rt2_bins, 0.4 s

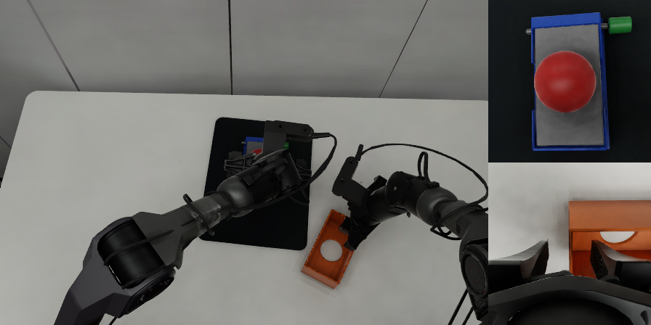R 295 -207 50, 12 23 -97, -88 48 1, 45. L 377 -25 126, 46 6 -89, -8 -99 -11, 99. Camera -11 13 952, 44 0 -90, 1 -100 0

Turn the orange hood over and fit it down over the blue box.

0 128 128 128 128 128 128 142 128 127 128 128 128 128 0
